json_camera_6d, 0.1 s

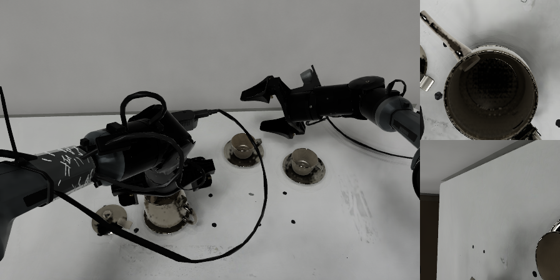R 99 -61 743, -83 4 55, 48 54 69, 100. L -80 89 624, -9 43 90, 96 -19 19, 99. Camera 620, -2 -69 -72
{"right": {"position": [0.099, -0.061, 0.743], "rotation": [0.269, -0.839, 0.474, 0.483, 0.543, 0.687], "gripper": 0.100}, "left": {"position": [-0.080, 0.089, 0.624], "rotation": [-0.257, -0.882, 0.396, 0.962, -0.195, 0.191], "gripper": 0.099}}

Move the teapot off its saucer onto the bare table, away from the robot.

{"right": {"position": [0.099, -0.061, 0.743], "rotation": [0.269, -0.839, 0.474, 0.483, 0.543, 0.687], "gripper": 0.100}, "left": {"position": [-0.085, 0.102, 0.651], "rotation": [-0.272, -0.878, 0.395, 0.958, -0.206, 0.202], "gripper": 0.100}}
